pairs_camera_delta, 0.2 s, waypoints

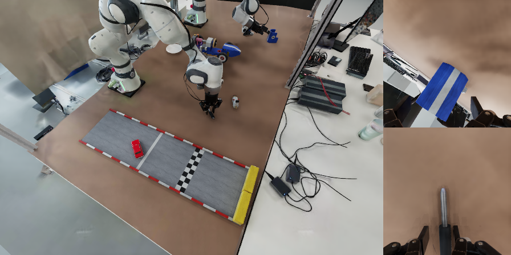R 115 -99 1080, 3 60 80, 95 -25 16, 40. L 646 -816 1496, 89 30 36, -23 -40 89, 88. Camera 869, -2 -56 -83

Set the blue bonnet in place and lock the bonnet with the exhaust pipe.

R: position x=+8 y=+9 z=+3 rotation rx=-1.2 ry=+0.3 rz=-1.4 grip=-12 | L: position x=-4 y=-1 z=+1 rotation rx=-12.6 ry=-4.6 rz=-6.1 grip=+1
